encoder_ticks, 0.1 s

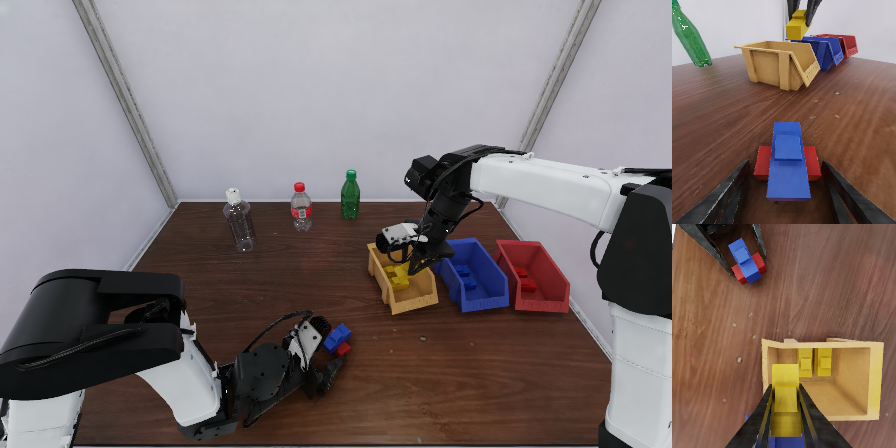R joints 30 117 104 -73 -19 -75, 328 -152 122, -10 31 -95, 96 27 -1, 26. L joints -70 122 31 71 -21 -7, 207 16 17, 64 -70 -31, -74 -68 0, 71. Camera -80 6 575, 77 0 -63, 0 -100 0
2387,3379,3231,1220,1832,1194,26,1251,3436,2402,2858,1805,1965,71

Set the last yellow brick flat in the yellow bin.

2388,3383,3143,1316,1832,1195,23,1251,3436,2402,2858,1805,1965,72
